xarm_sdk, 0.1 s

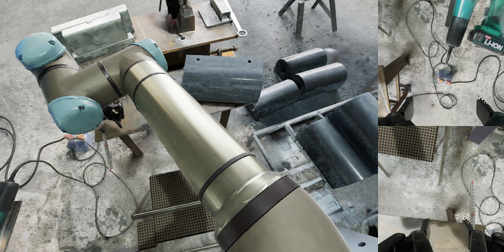R 458 252 187, 0 1 -100, -44 90 1, 48. L 319 634 331, 24 8 -97, -33 94 -1, 87. Camera 206 -56 730, 44 9 -89, 9 -99 -5
right.set_servo_cartesian([458.5, 251.9, 186.6, 179.7, 0.4, -153.6])
right.set_gripper_position(468)
left.set_servo_cartesian([319.4, 633.9, 331.1, -179.5, 14.5, -160.5])
left.set_gripper_position(843)

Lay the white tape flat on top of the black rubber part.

right.set_servo_cartesian([461.5, 302.2, 143.3, 180.1, -0.1, -153.7])
right.set_gripper_position(470)
left.set_servo_cartesian([314.6, 640.3, 330.0, -180.2, 14.2, -160.3])
left.set_gripper_position(845)
